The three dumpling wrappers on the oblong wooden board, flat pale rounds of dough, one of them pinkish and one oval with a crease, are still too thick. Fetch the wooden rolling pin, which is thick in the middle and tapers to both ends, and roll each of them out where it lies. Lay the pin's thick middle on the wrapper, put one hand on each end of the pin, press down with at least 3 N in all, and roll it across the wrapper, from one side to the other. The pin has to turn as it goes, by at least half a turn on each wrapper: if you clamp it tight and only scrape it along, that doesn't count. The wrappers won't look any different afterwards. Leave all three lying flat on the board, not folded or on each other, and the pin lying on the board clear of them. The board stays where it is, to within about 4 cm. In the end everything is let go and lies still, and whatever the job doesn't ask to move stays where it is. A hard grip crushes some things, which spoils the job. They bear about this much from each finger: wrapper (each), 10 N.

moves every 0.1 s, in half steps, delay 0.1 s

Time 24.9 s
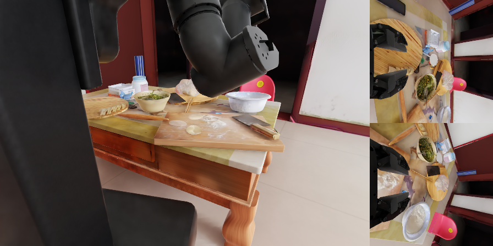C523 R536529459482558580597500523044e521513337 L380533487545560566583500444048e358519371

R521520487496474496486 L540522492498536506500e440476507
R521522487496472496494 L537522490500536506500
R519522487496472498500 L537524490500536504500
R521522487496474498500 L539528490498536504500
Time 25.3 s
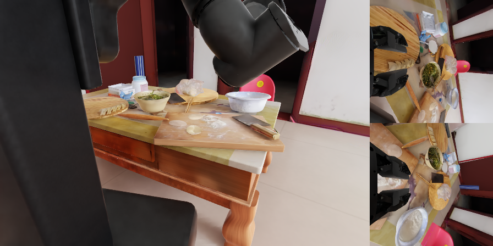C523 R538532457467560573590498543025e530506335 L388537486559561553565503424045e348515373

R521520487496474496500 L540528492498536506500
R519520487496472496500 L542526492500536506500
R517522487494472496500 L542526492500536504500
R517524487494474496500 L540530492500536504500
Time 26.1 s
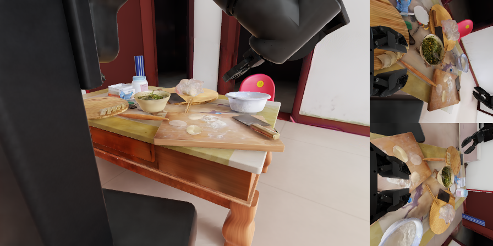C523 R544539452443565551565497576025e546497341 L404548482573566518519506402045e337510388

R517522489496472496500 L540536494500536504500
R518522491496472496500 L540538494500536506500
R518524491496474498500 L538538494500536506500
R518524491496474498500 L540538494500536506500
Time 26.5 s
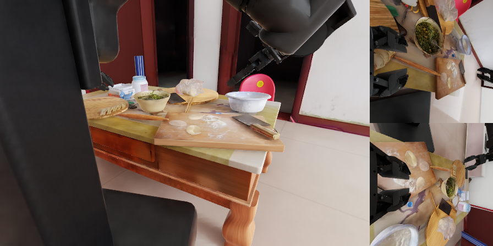C523 R547543449436568536547498588025e552493348 L413556480573568498492506400045e337509400

R516522491498474496500 L536538496500532506500
R510514495498484498500e524476527 L524524501502520502500
R510512497498488498500e523474523 L522520501500518502500
R510514493498486496500 L520522497500518504500
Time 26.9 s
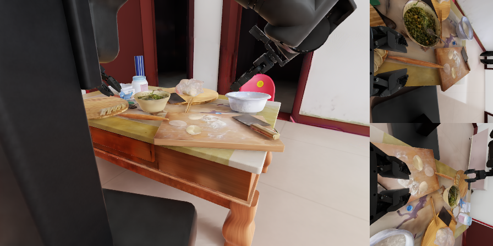C523 R549547448432569525533498594025e556490355 L418562479569571485473506404045e341510409

R508514494498486498500 L522518499502516502500
R508510496498490500500 L516516497500514502500
R508508498498492498500e515480519 L512514499500510502500
R506506500498494498500e517476515 L510510501500508500500
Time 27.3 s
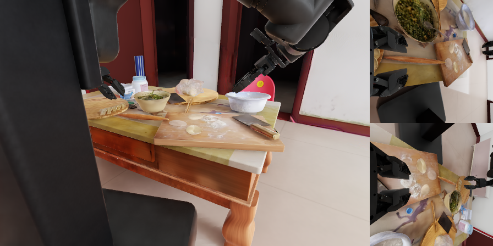C523 R550549447431570518525499597025e558489360 L422566478566572478463505407045e345510414

R506506498498494498500 L510508499500508500500
R502506498500494500500 L510508499500508500500e501492518
R504504498 L510508499500508502500e499490518
R504506498500496500500e509484512 L504510500500506502500
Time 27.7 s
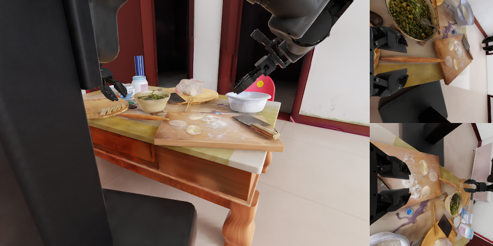C523 R551550446431570515521499598025e560486362 L424568477564572474457505410045e346510417

R502506498e513480511 L504506500
R504504498 L502504500
hold
hold
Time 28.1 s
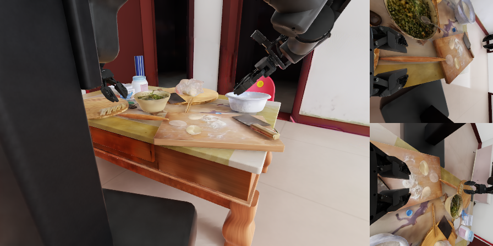C523 R551551446430570514519500598025e561484363 L424569477563572472456505410045e347510419

hold
L514518499
L526536496
L534554492
L536560492
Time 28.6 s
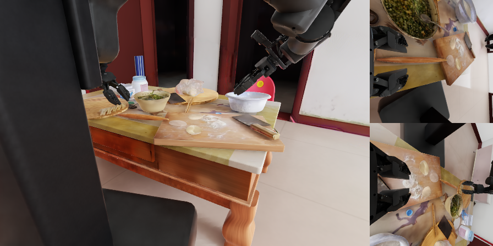C523 R552551446430570514519500598025e561484363 L427574477564572473456505410045e349511419

L534562492
L530554492
L524550493
L516536495
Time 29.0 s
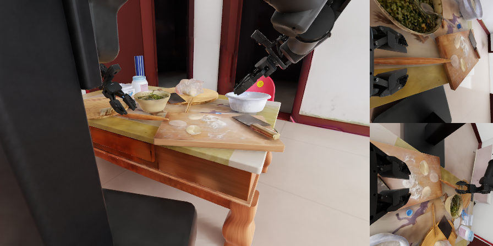C523 R552551446430570514519500598025e561484363 L433586476564572473456505411045e356513421

L510526495
L504512500500502500460
L502504500500502500460
L500498502500500500464
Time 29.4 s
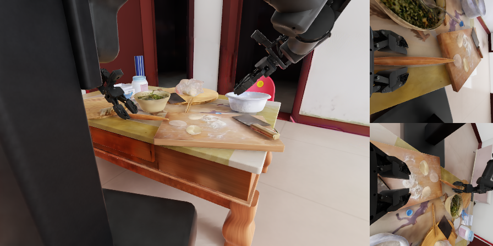C523 R552551446430570514519500598025e561484363 L435590475563572472455505411031e359514422

L500498500500500500476
L500500500500500500476
L500500500500500500476
L512480491500500504490
L523458485500500508490
L529448482500502508490
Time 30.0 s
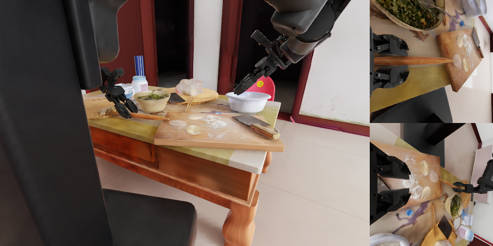C523 R552551446430570514519500598025e561484363 L437588474562574472455504411025e358514421

L525450483501500510490
L527450482501500510490
L529448480501502510490
L517470489502502506490
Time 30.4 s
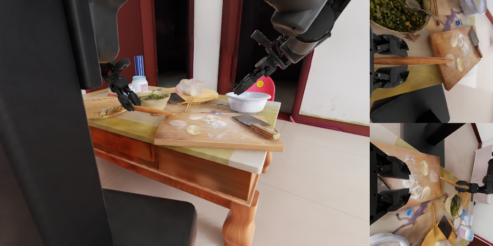C523 R552551446430570514519500598025e561484363 L442578471556578472455500411025e357515419

L510488495
hold
hold
hold
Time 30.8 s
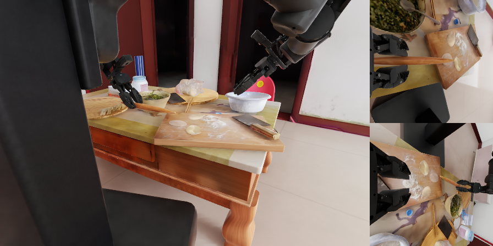C523 R552551446430570514519500598025e561484363 L444575469555579472454500411025e358515419

hold
R494502496500500500475 L520498495
R490504495500500500475 L539496488500496500490
R483508491498500502482 L563492480
R481508491 L571492478500496498490
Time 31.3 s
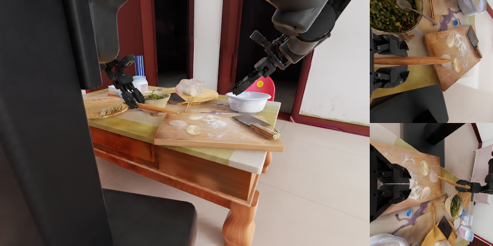C523 R550551445430570514519500598001e561484362 L448575468555579473456500410025e360516419

R481508491500502502500e505486488 L569494478
R481508491e505486486 L567494478500496498490
R479514485500500502500 L571498478
R477512489 L569498478500496500490
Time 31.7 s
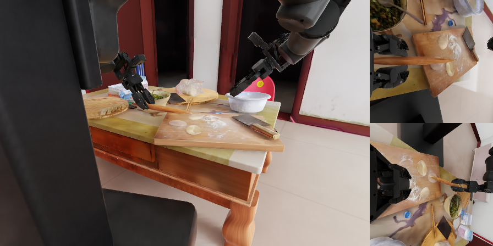C523 R547553444430569515521499598000e562482360 L462574464556579475459500409025e368518418

R479510491500502502500 L567506478500494500490
R480510493500502504500 L567512478500494500490e536502504
R481510489 L563516476498496500490e533500508
R477512491500504504500 L551526481500498500490
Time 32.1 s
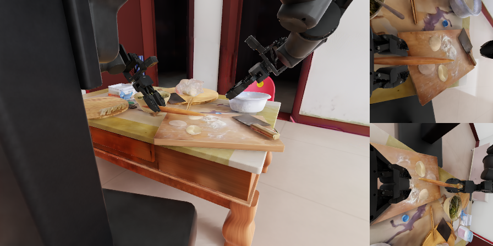C523 R544555443429568516522500598000e561482358 L475576460557579477463500407025e376520417

R471514490 L545536485500496498490
R471518488500504504500 L527534488
R471518490500504506500 L512528491e501494516
R473520490500504506500 L504516498e491490523
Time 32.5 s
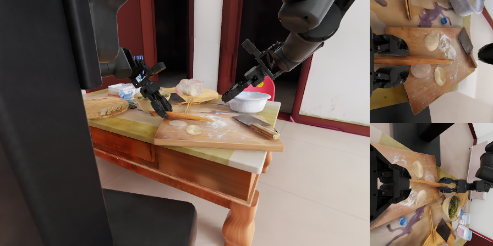C523 R539558441428566519525499597000e560483355 L483582457558579479465500406025e381520417

R473520492500504504500 L498508500
R473522492500504504500 L500502502500502502515
R476522493502504506500 L500502500500500502515
R478524493502504506500 L488478507500500500513
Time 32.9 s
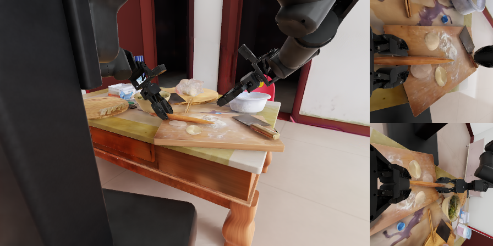C523 R534561440426564522528499596000e558485353 L483584457557579478465500406029e380519420

R480528493500506506500 L478456507500500500506e467488520
R482530493500506506500 L467460516498492492488e450492507
R484532493500506506500 L463472518497488486486
R486532497500506506500 L447486519495482480464
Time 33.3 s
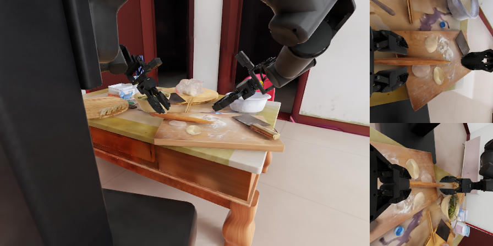C523 R530566439424560526532499595000e556490351 L478576459561576480468501405033e374518420

R490528501500506506500 L447488519495480478471
R494518500 L459496512495484486482
R496518500 L468502508495486486500
R496518500 L473504510497486484500
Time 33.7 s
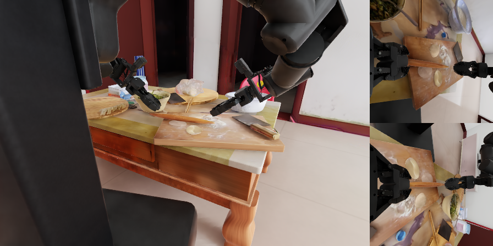C523 R529571439423558529535500594000e553494352 L470574462573567485479501402000e364519413

R494520498 L467510512495486486500
R496512500 L476508505496492492500
R498514500 L482512505498494496500
R498516498 L490512505500494494500
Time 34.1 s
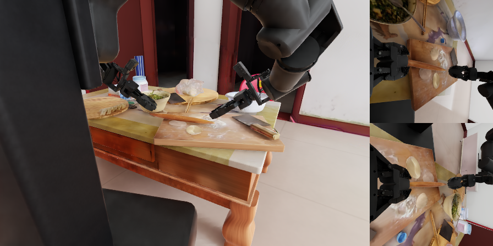C523 R528574440424558529535500594000e552496353 L466575464579560490486501401000e360520407

R496516498 L490514503498494496500
R496514498 L490512501498496496500
R498510498 L492508502
R498510498 L492512502
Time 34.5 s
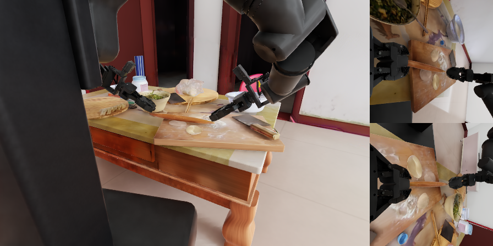C523 R528577440424558529535500594000e551497354 L464576464581557492489501401000e359520406

R498510498 L494512502
R496510498 L496512502
R498506498 L498508500
hold
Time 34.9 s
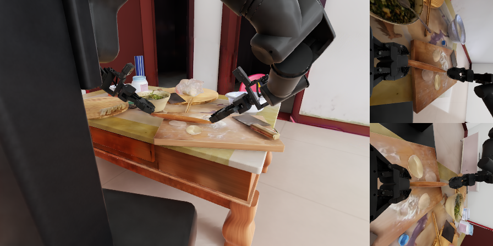C523 R528578440424558529535500594000e550498355 L463578465581558492489501401000e359520405

hold
R496502498
R496502498
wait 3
R496502500 L498500500
R492504500 L494502502
R494504500 L494504502
L494506502
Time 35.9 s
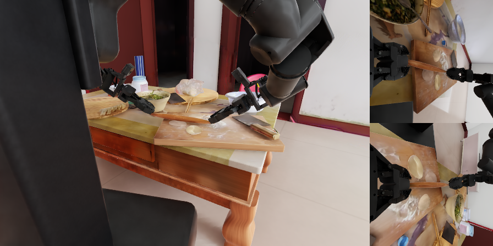C523 R527579439423558528535500594000e549499355 L463579465582557492489501401000e359520405

R500502502 L496504502
R500504502 L496504502
R500504502 L498504502
R502504500 L498504502
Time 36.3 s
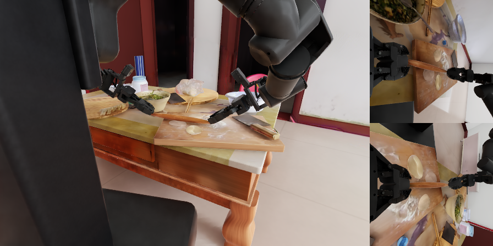C523 R527580440423558528535500594000e549499355 L463580465581557492489500401000e359520405

R502506500 L498504502
R500500500 L500500500
R500500500
hold
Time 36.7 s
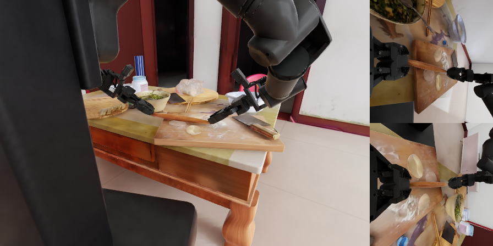C523 R527580440423557529535500594000e549500355 L463580465582557492489501401000e359520405

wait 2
R502502496 L500502498
R500502494 L498506494
R497502488 L495506488
R495502480 L493506480
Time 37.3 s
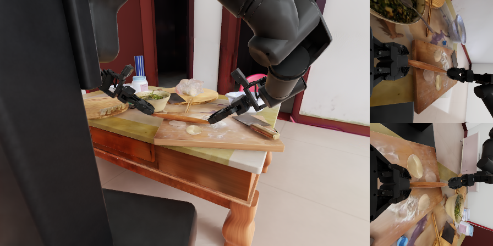C523 R527580440423557529535500594000e549499355 L463580464582557492490501401000e359520405

R490502473 L487506475
R490502471 L484506471
R488502467 L484508469
R488504467 L484508469
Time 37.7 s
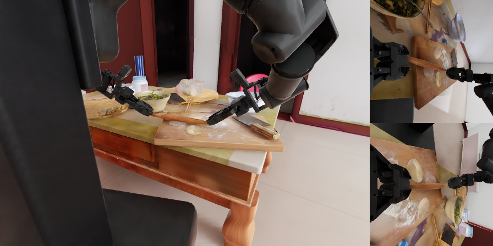C523 R525580435423557529535499594000e549498351 L462580460582557492490501401000e356520401

R488502467 L482508469
R488502467 L482508467
R488502465 L482508467
R488504465 L482508467
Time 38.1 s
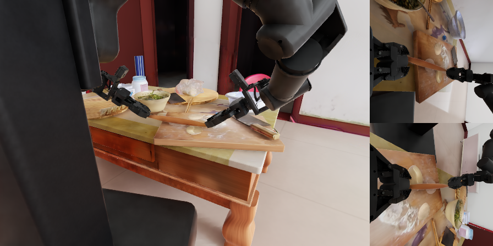C523 R523580430423557529535499594000e550495346 L459580454582557492490501401000e353519397

R488504467 L482508469
R490504467 L484508467
R492502470 L486508473
R493502476 L487506479
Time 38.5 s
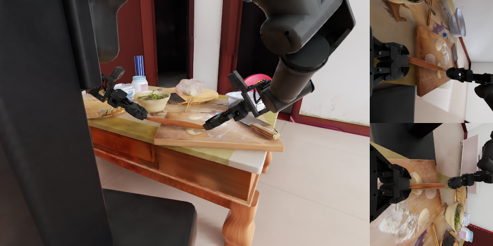C523 R521580424423557529535500594000e550493342 L457580449582557492490501401000e350518393

R495502486 L489506489
R498502492 L492508494
R502490498 L494492498
R502480498 L494476498
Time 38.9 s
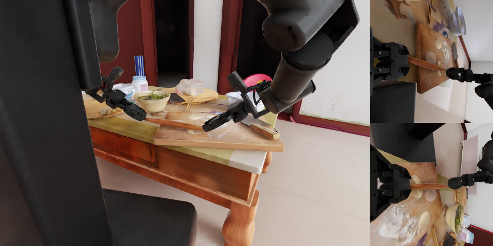C523 R520580421423557529535500594000e550492340 L456580447582557492490501401000e348517392

R496486508500500492536 L504482502501504510536
R491498515497500486536 L512496505503506516536
R489500515495500488530 L516500507503506514530
R492498508498500494513 L512498503500504506513
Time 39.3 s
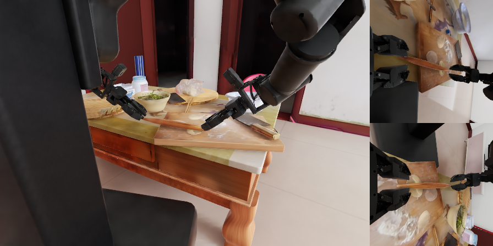C523 R519579423427563528536500593027e552488339 L457579447577563490488500401027e349517394

R494498506500500494500 L510498503502504506500
R494500506498500492500 L508500504503504510500
R493498510498500492500 L512498501503504510500
R493498510498500492500 L512498501502504508500
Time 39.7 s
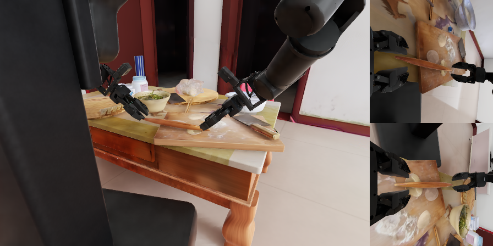C523 R518579424431567527536500593035e553486339 L458579447572568489485500401035e351518397

R492500508497498490500 L514500501502504508500
R494498506498498494500 L510498503502504506500
R496496504e496504496 L506496502
Re494506494
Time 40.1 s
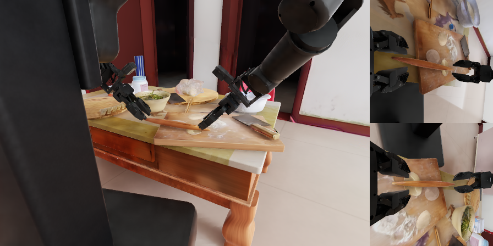C523 R517579425434571525535500594035e554485339 L460579447569572488483500401035e354519400

R500498504
R500498504
R500498504
hold
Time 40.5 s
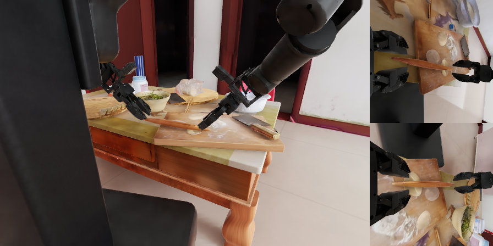C523 R517579425434571525535501594035e553486339 L460579447569572488483500402035e354519400

hold
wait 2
R500510500502502500500 L502510500
R502518498 L504522500
R502520496 L502524500
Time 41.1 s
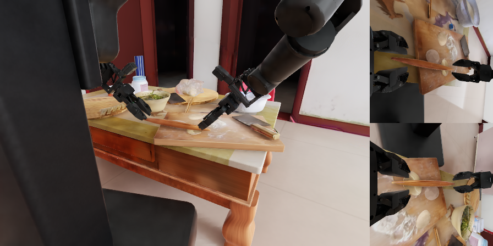C523 R517580426434571526536499593035e553486339 L461580447569572488482500402035e354519400

R502518498 L500518500
R500510500498502500471 L500508502500502500470
R500504498498502500471 L500504502500502500470
R500502498500500500478 L500502502500500500478
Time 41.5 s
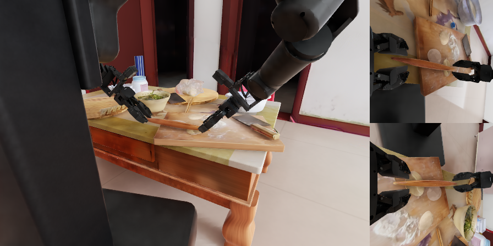C523 R517583426434571526537500593022e552488339 L461583447568572488482500402023e355519400

R498500500500500500492 L500502500500498500489
R498500500500500500492 L500502500498498500489
R498500498500500500492 L500500502500500500489
R500490502 L500490500500498500490
R500478504 L500480500500496500490
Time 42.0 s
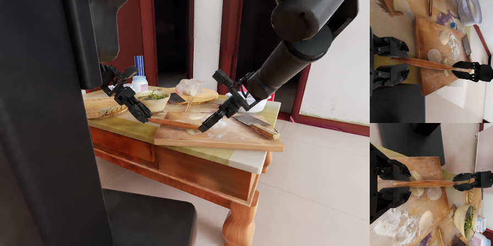C523 R517582426435571526537500593015e552488340 L461583447568572488482500402018e355519401

R512472527498498496490 L507472510500488502490
R523474547496496494490 L513474517500480502490
R532480562498496492490 L522480529502478502490
R532490564498498494490 L524488535502478502490
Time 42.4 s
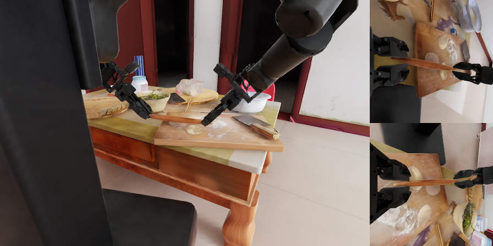C523 R521578432436574524535500594015e555487343 L463578449568573494491499400018e357520399

R527496557498500496490 L524492531500482502490
R529498558498500494490 L526492533500484502490
R534500562498498494490 L528494534500484502490
R529498558498498494490 L526494533502484502490
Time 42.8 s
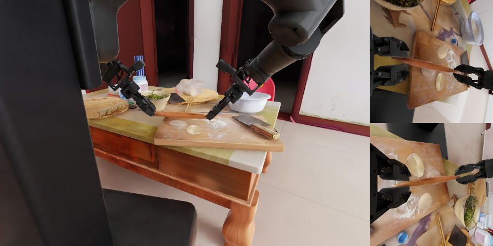C523 R527577444439576521534501594016e556490353 L467578455567575502504499400019e364522399

R530500560498500494490 L526496533502484502490
R532502564498500494490 L528498536500482502490
R530502560 L526498535500484502490
R528502561500500496490 L526500533500484502490e533502520
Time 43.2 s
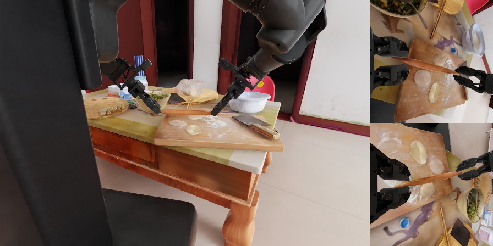C523 R533577456442579519532501595017e555494365 L472577462565576510516500401019e372524400

R530504564498500494490 L528502532500482502490e535500520
R528502561500500494490 L526500531500484502490
R525506557500500494490 L525504525500484502490
R523512553498500494490 L523510521498482502490
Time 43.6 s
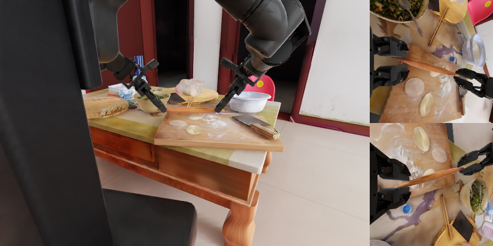C523 R538578467446582518531500595018e552497377 L477578468561577518528500404019e380524403

R514514541500500496490 L515514513498486502490e520500507
R508516528500500496490 L510516507500490500490e504498508
R503516514 L504516502
R500514508 L502514500500496500490
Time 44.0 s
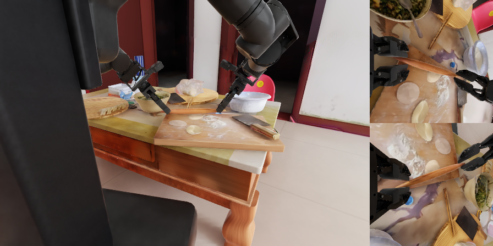C523 R541581474448584517530500595019e549498386 L480581470559578523537500407020e384524403

R500510502 L502508500
R500506502 L500504500e487498517
R500502502500500502514 L500500502500500500514e485496519
R500502500500500502508 L500500500500502500507
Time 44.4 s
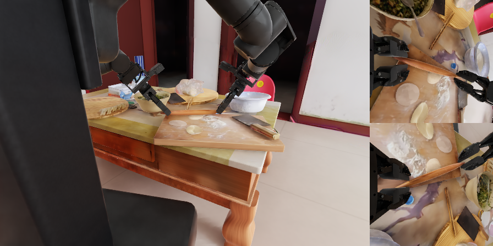C523 R541582475449584517530500595019e548499387 L480583470558578524538500408020e384524404

R500502500500500500506 L500500500500500500505
hold
hold
hold
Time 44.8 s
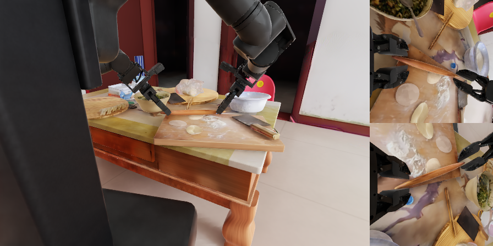C523 R541582475448584517530500595026e548499388 L481582470558578524538500407026e383524404

hold
R502482502505508512500 L496482500504496492500
R504462504507516524500 L492464502507490486500
R514476501509520525474 L488476501509488481474
R516494501511520525474 L490494497507488482474e461502456
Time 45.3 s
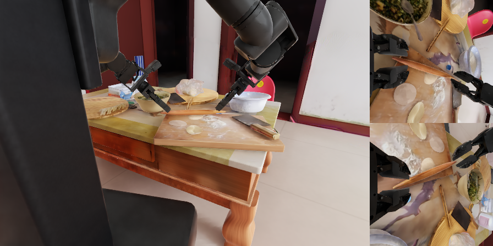C523 R541578476441577524537499593022e548499386 L480578471563572529542501409022e380525400

R512504499512522527481 L486506495507488484482e458500462
R510504499512522527500 L488502499509488483500
R512508499509518521500 L490506497507490486500
R510512499509514518500 L490514495505492488500
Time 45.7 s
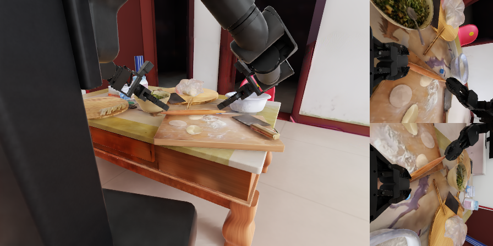C523 R543577476432562539549499587000e546502387 L479577471568561540550501413000e374525392

R508508504509512516500 L490516497505494490500e471496490
R506506502507510512500 L492514496502496494500e472496504
R506506502502506506500 L496512496
R504506502 L502506500
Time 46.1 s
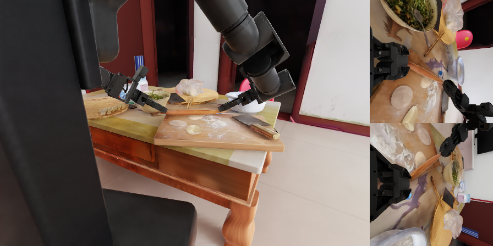C523 R544579476430553547555500583000e542503392 L477579471570556544553500415000e370524389

R502502502 L500506500
Le492498508
R498502498 Le492498508
R498502498
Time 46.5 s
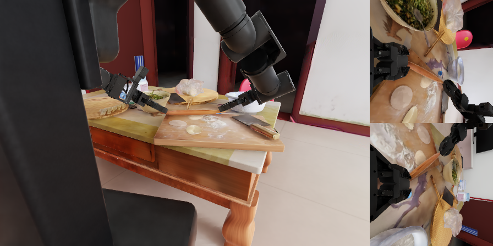C523 R544579477430553548556500583000e542502395 L477580471570556544553499415000e369524389

hold
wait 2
R500502498
R500504498 L500504500
R500504498
